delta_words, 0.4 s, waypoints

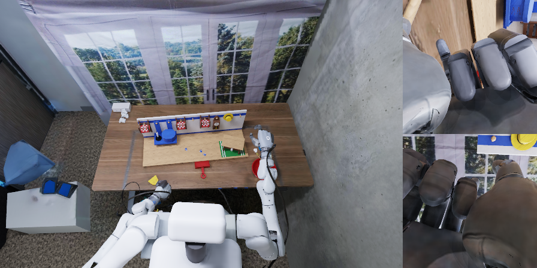R 317 1082 734, -19 65 74, -59 52 -61, 28, tips -56 -139 242, -52 -174 243, -21 -128 155, -1 -126 152, 16 -134 143. L -249 1323 467, -51 66 56, 66 -12 74, 38, tips -74 150 217, -74 197 217, -33 154 119, -11 157 116, 4 170 108. Camera 1381, 0 83 55, 100 0 0

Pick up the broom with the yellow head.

R right 58 up 10 near 26 tipaway 2 cw 2 tipright 10 open 2t500499500i500501500r500500500 L right 7 down 22 near 7 tipnear 3 cw 2 tipleft 3 close 1m500500500
